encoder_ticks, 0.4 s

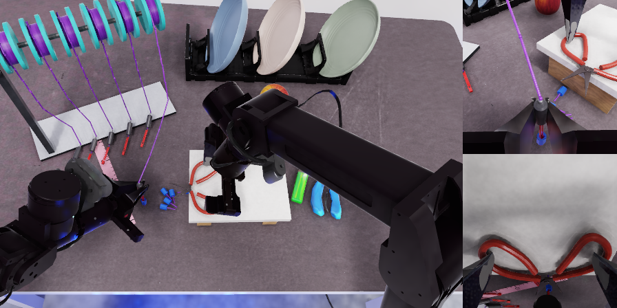R joints 34 110 86 -53 -16 126, 306 -32 85, -1 35 -94, -100 -3 0, 91. L joints -30 78 25 24 12 6, 293 91 90, 62 -62 -48, -70 -71 2, 11. Camera 8 -19 712, 50 -8 -86, -3 -100 8
2440,3303,3022,1449,1867,3477,91,1703,2938,2332,2316,2181,2113,11

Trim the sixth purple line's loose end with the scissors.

2440,3303,3022,1449,1867,3477,92,1619,3016,2418,2342,2168,2107,0
